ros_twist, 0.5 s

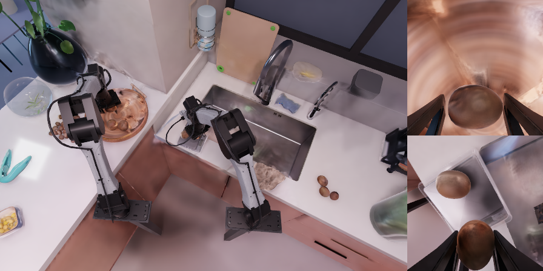R 383 2 95, 14 11 -98, 67 -74 1, 39. L 445 408 171, 15 10 -98, 57 -82 0, 65. Camera -141 -50 1094, 46 1 -89, 7 -100 2

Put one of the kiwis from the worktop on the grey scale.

right_twist: {linear: {x: 0.010, y: 0.015, z: -0.045}, angular: {x: 0.00, y: 0.00, z: 0.00}}
right_gripper: {position: 0.036}
left_twist: {linear: {x: 0.000, y: 0.000, z: 0.000}, angular: {x: 0.00, y: 0.00, z: 0.00}}
left_gripper: {position: 0.066}
